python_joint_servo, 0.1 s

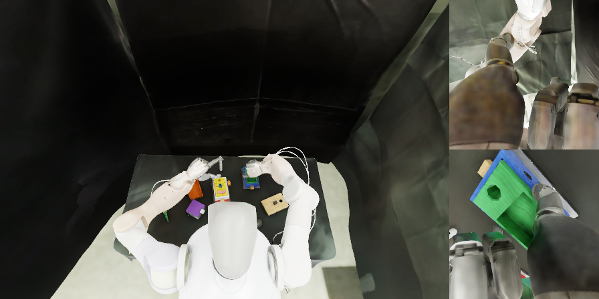R joints 98 -19 -58 48 -132 -51 21, 579 -150 62, 51 3 -86, 5 -100 -1, 71, tips -57 -57 201, -54 -141 201, -22 -78 97, -3 -80 91, 16 -85 80. L joints 59 -48 17 88 -99 -41 25, 499 45 269, 35 -85 -38, 56 -14 82, 81, tips -56 52 198, -55 148 198, -25 78 97, -3 80 93, 15 86 83. Camera -113 10 1352, 56 0 -83, 0 -100 -1
right.servo_j([1.703, -0.327, -1.017, 0.838, -2.295, -0.889, 0.365])
right.gripper.move(0.071)
right.move_thumb(-0.057, -0.057, 0.201)
right.move_index(-0.054, -0.141, 0.201)
right.move_middle(-0.022, -0.078, 0.097)
right.move_ring(-0.003, -0.080, 0.091)
right.move_little(0.016, -0.085, 0.080)
left.servo_j([1.037, -0.837, 0.293, 1.532, -1.736, -0.721, 0.439])
left.gripper.move(0.081)
left.move_thumb(-0.056, 0.052, 0.198)
left.move_index(-0.055, 0.148, 0.198)
left.move_middle(-0.025, 0.078, 0.097)
left.move_ring(-0.003, 0.080, 0.093)
left.move_little(0.015, 0.086, 0.083)

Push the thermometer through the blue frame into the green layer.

right.servo_j([1.696, -0.323, -1.013, 0.814, -2.280, -0.898, 0.385])
right.gripper.move(0.085)
right.move_thumb(-0.059, -0.052, 0.201)
right.move_index(-0.056, -0.147, 0.200)
left.gripper.move(0.083)
left.move_thumb(-0.056, 0.053, 0.198)
left.move_index(-0.055, 0.147, 0.198)
